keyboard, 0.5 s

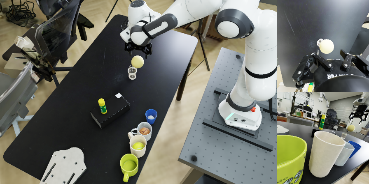R 0 959 881, 2 100 -1, 97 -2 -22, 87. Camera 1156, 0 83 55, 100 0 0

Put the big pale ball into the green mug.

> f25 w1
